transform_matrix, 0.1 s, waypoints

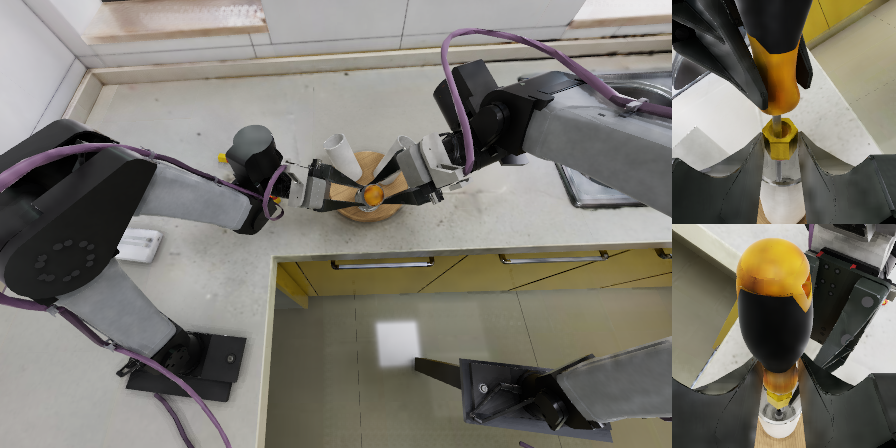R 267 -7 177, -36 87 -33, 76 48 44, 24. L 294 2 127, -12 -99 -1, -87 11 -48, 25. Camera 47 9 555, 40 8 -91, 10 -99 -5
right matrix: -0.539 0.761 -0.363 0.267 0.088 0.479 0.873 -0.007 0.838 0.438 -0.325 0.177; gripper: 0.024
left matrix: -0.474 -0.872 -0.119 0.294 0.045 0.110 -0.993 0.002 0.879 -0.476 -0.013 0.127; gripper: 0.025

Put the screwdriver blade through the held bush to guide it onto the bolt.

right matrix: -0.530 0.766 -0.363 0.265 0.094 0.479 0.873 -0.006 0.843 0.429 -0.326 0.174; gripper: 0.000
left matrix: -0.480 -0.869 -0.119 0.294 0.040 0.114 -0.993 0.001 0.876 -0.482 -0.020 0.127; gripper: 0.000
